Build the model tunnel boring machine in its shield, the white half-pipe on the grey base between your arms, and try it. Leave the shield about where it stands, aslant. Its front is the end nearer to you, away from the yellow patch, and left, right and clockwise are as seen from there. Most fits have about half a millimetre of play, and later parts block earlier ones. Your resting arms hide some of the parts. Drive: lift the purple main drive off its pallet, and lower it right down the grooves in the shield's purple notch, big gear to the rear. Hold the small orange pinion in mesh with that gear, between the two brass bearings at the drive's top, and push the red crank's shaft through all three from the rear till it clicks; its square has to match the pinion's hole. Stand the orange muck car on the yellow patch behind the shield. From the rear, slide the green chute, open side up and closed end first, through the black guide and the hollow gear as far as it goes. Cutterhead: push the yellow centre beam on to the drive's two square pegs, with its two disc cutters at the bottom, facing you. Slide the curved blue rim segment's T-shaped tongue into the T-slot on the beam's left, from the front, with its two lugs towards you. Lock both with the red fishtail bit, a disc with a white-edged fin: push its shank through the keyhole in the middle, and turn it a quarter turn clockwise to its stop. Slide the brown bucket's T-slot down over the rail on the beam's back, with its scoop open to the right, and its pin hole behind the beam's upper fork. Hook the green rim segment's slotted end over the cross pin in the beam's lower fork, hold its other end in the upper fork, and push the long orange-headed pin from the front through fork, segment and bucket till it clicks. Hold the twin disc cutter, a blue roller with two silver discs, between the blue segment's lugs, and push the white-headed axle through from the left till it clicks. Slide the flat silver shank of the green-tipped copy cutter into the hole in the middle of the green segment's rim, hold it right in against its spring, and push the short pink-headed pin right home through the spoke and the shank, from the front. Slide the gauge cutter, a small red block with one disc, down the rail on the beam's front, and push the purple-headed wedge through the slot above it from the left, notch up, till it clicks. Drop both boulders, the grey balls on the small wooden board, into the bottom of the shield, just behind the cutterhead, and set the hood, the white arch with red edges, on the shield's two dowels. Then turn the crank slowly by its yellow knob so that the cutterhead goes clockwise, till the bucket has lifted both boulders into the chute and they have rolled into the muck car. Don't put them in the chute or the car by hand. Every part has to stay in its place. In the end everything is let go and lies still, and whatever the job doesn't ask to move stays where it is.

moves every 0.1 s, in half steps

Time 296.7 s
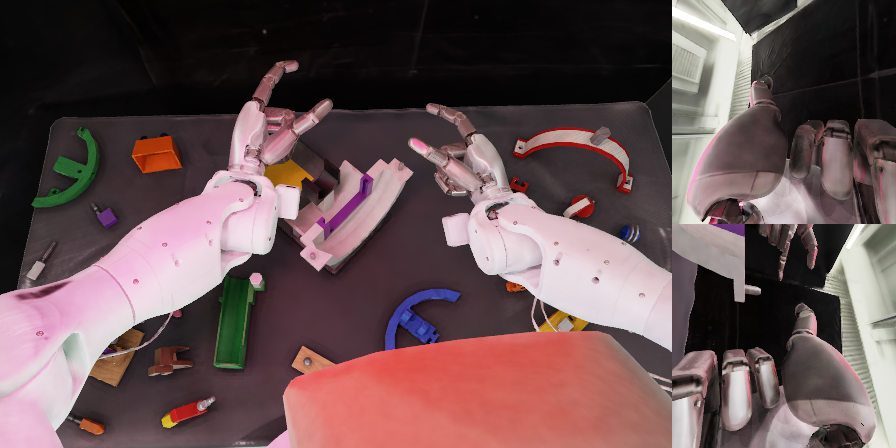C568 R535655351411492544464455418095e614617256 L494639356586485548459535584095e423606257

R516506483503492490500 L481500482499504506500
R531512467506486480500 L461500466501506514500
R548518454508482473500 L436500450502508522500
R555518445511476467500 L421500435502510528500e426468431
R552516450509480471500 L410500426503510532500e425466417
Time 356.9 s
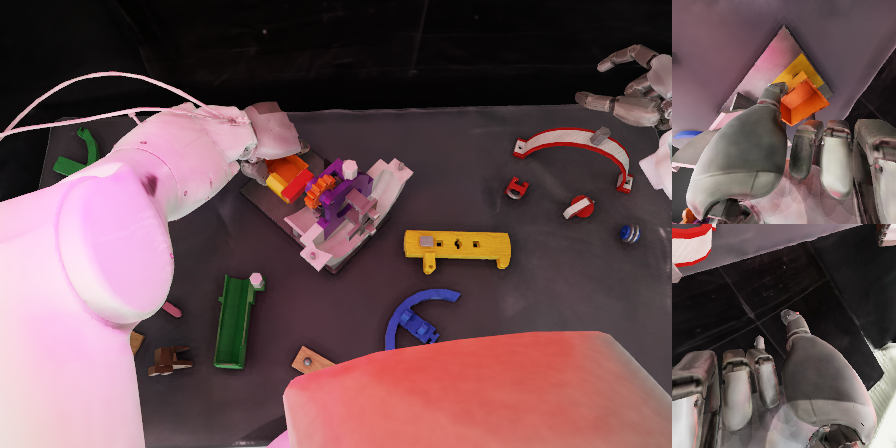C568 R600642363448567553436510424052e634594243 L476679352490598518567493574052e453578276

hold
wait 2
L500502502
L500506502
L498508500
L498506500
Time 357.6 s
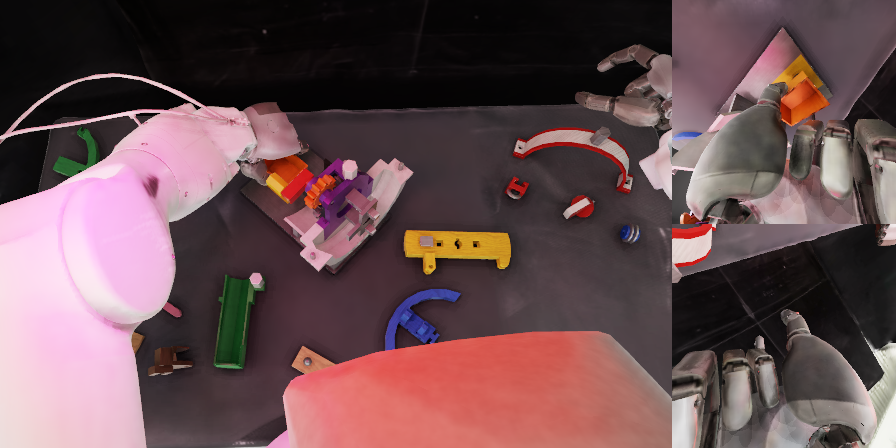C568 R600642363448567553436510424052e634594243 L476680352490598519566493574052e453578276

L500506500
L500506500
L502508500
L502506500
hold
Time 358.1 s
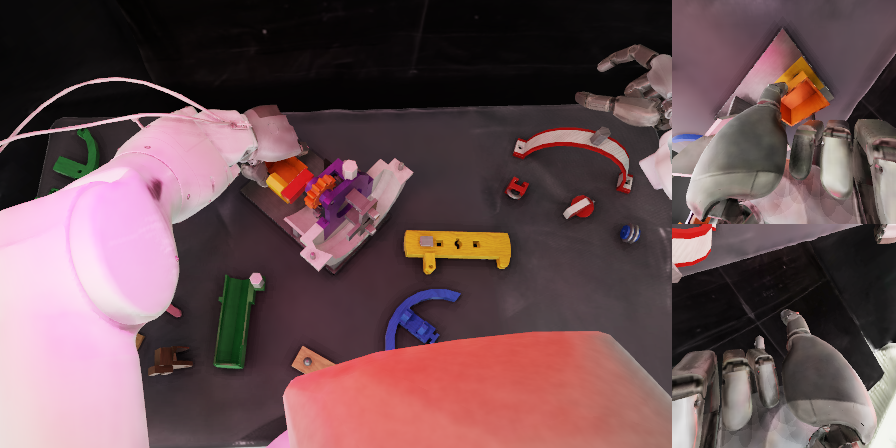C568 R600642363448567553436510424052e634594243 L476682352490598519567493574052e453580276

L500504500
L500506500
L500506498
L500500500
hold
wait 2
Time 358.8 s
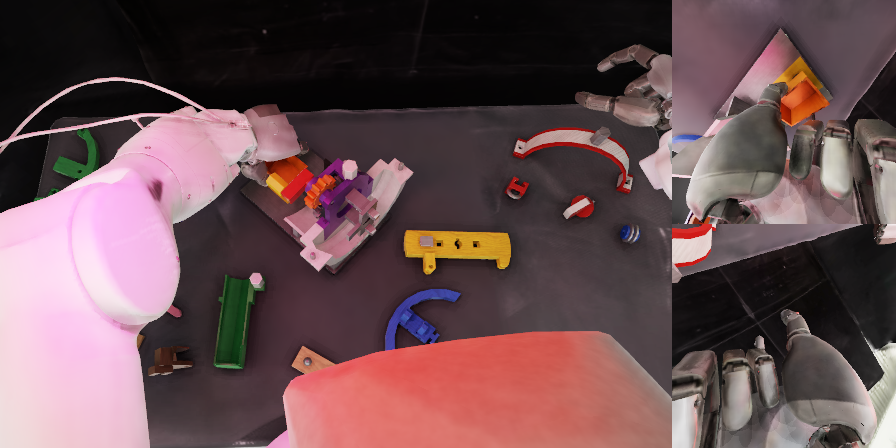C568 R600642363448567553436510424052e634594243 L476682352490598519567493574052e453580276

L500502498500500500514
hold
L498500500500500500509
L496500502
L500486502
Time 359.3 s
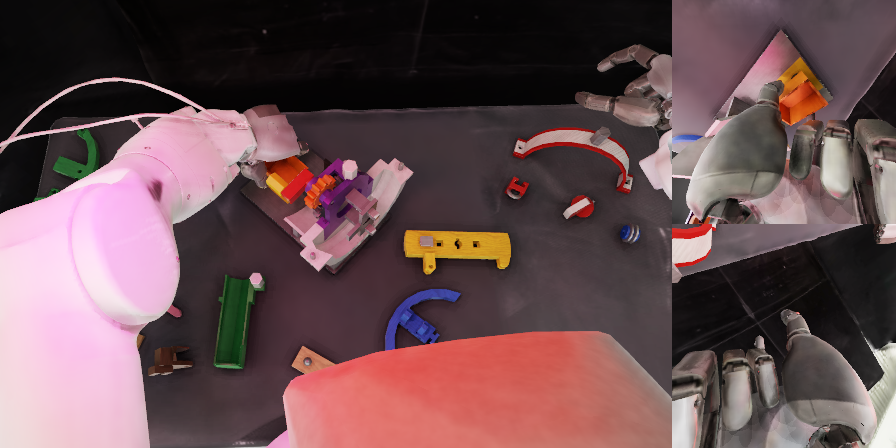C568 R600642363448567553436510424052e634594243 L475682352490598519567493574061e453580276

L504472502
L498460496500502496500
L491458485497504494500
L467470465495506490500
L451482446491510483500
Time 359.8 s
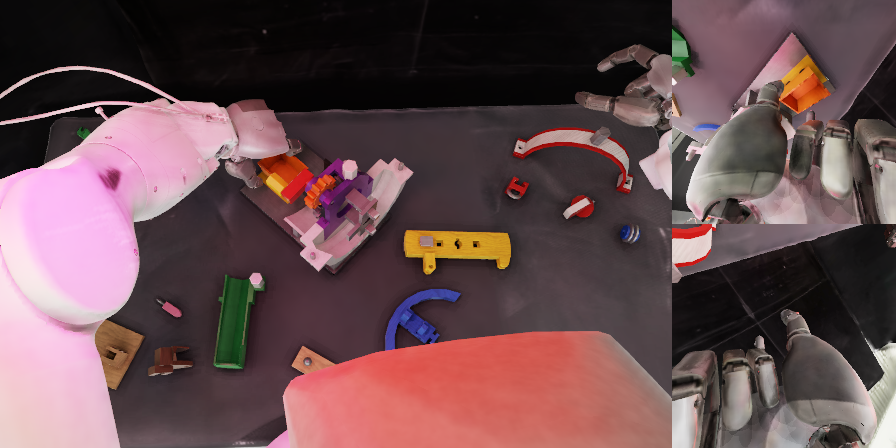C568 R600642363448567553436510424052e634594243 L472673346497599515569491571061e447572274

L449492441491510485489
L455498442495510488489
L467500437495512492485
L472500433493512493489
L484500430494514495485e456484474
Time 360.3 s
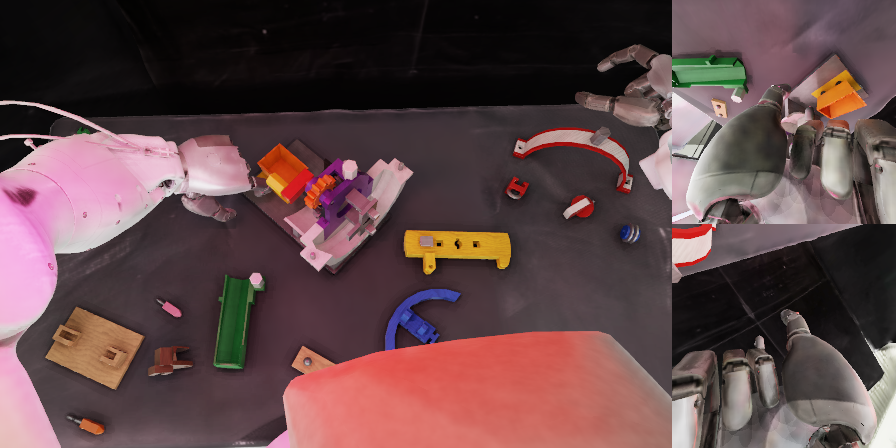C568 R600642363448567553436510424052e634594243 L462673329508599508577489563037e436567269

L494502429494514499490e462482475
L507500420494516503500
L516498409491520507500
L521500416493520507500
L527504422495518510500e503472492
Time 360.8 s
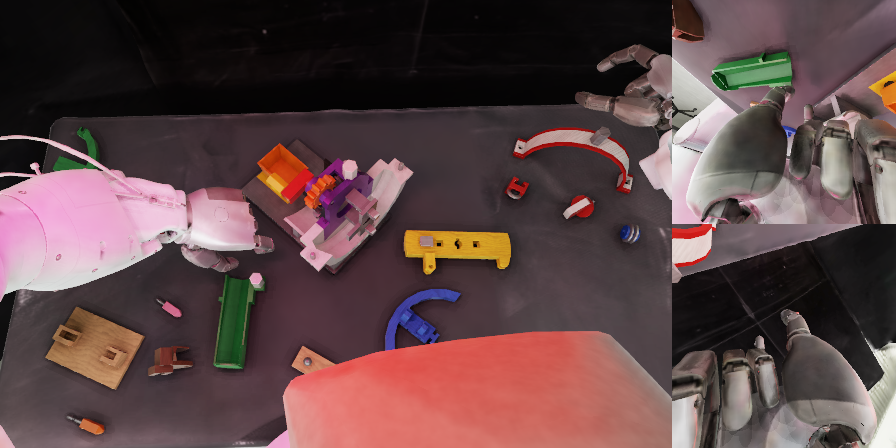C568 R600642363448567553436510424052e634594243 L465674306503600500587497550029e433560265

L520514450495512508500e500494498
L512524473498506504500
L505518486
L502504496
hold
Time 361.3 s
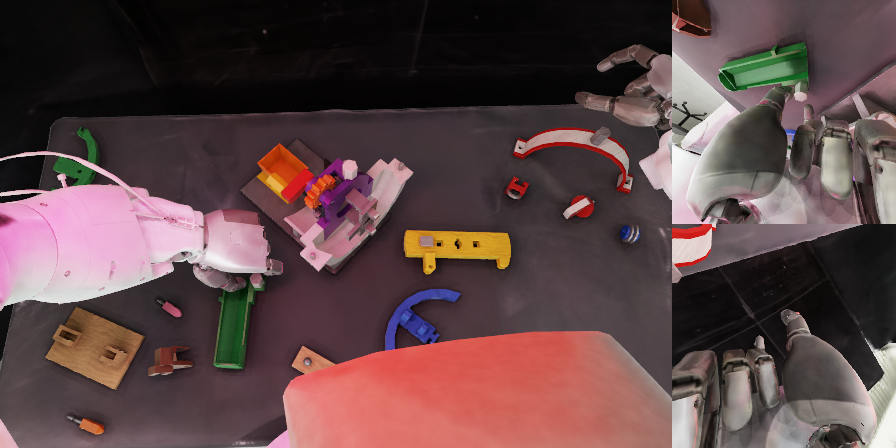C568 R600642363448567553436510424052e634594243 L468677301500600498589501546029e433560265

hold
L500510500
L500522500
L502522500
L502518500
L500514500e488516497
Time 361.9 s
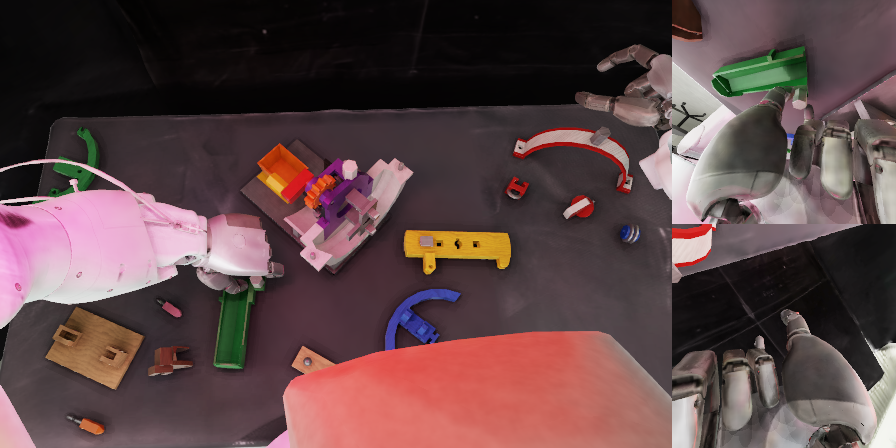C568 R600642363448567553436510424052e634594243 L468682301500600499589501546029e434563267

L500510500e484514495
L498506498500500500489
L500502496500500500489
L500500498500500500491
L500502498500500500494
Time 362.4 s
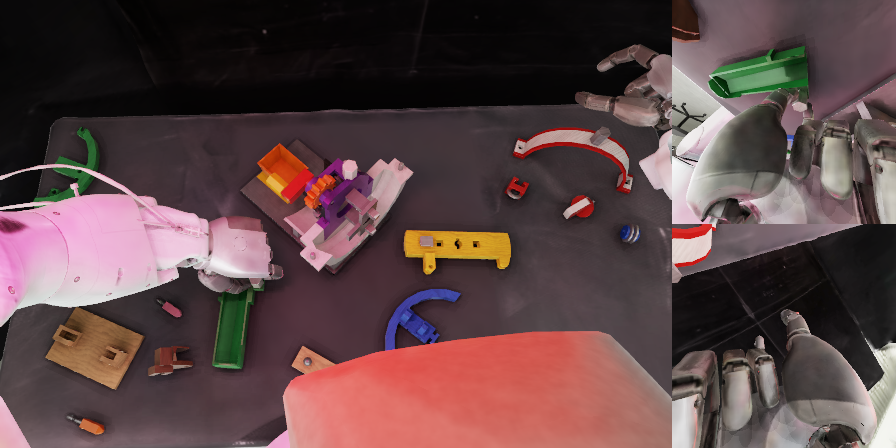C568 R600642363448567553436510424052e634594243 L468683300500600499589501546017e432565266

L500502498500500500493
L500500498500500500494
L500500498500500500494e488504495
Le488504495
hold
